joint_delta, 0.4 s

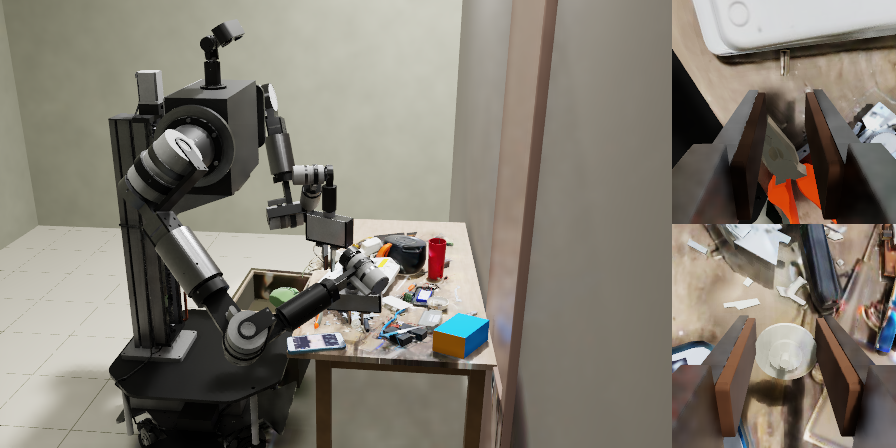R joints 135 -65 -134 -90 71 85 -45, 409 -178 55, 1 53 -85, 100 -2 0, 25. L joints -104 -109 160 -106 -8 128 -142, 305 84 93, -1 0 -100, 92 -40 -1, 16. Camera 529 -1771 913, -10 93 -34, 99 11 0

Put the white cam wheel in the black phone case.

R503500502495501504505496 L500500500500500500500501
